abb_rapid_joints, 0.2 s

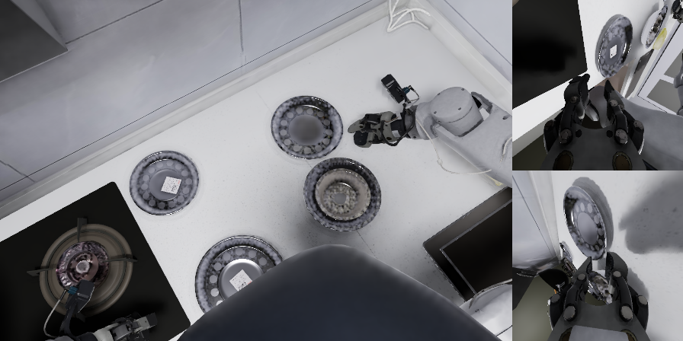R joints -83 -13 74 -82 49 14 42, 437 -443 64, 55 46 -70, -54 -44 -72, 23. L joints 71 -21 -60 -115 -26 16 -59, 297 174 112, 0 -71 -71, 0 -71 71, 24. Camera 172 3 938, 32 -20 -93, -52 -85 0
T_ROB_R: MoveAbsJ [-82.6,-12.6,73.7,-81.9,48.9,14.0,42.4], vmax, fine, tool0;
T_ROB_R: g_MoveTo 23.3;
T_ROB_L: MoveAbsJ [70.5,-21.4,-59.7,-115.3,-26.0,15.7,-58.7], vmax, fine, tool0;
T_ROB_L: g_MoveTo 23.5;

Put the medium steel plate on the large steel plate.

T_ROB_R: MoveAbsJ [-82.2,-13.1,73.5,-81.6,48.5,14.2,42.4], vmax, fine, tool0;
T_ROB_R: g_MoveTo 24.5;
T_ROB_L: g_MoveTo 24.2;
